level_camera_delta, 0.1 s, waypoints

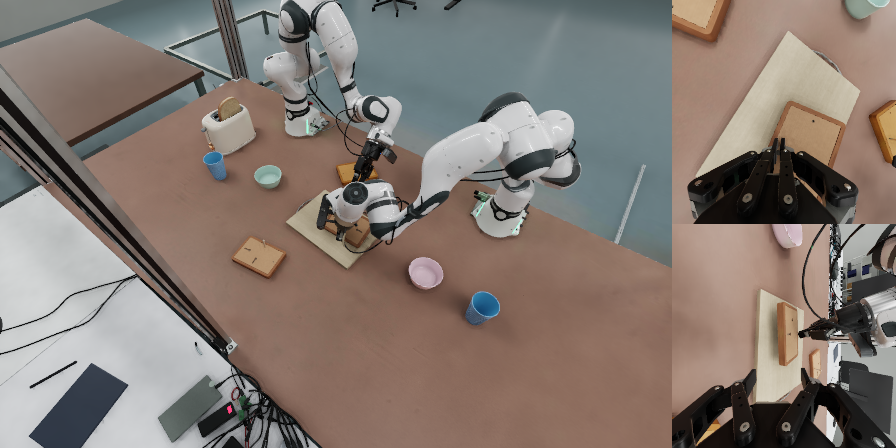R 77 936 911, -42 62 -67, -36 -79 -50, 74. L 10 996 724, -13 94 32, 20 -30 93, 8. Camera 1056, -1 80 60, 100 1 0

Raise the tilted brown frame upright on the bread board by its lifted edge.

R495505490499500499501 L490500502519500490492
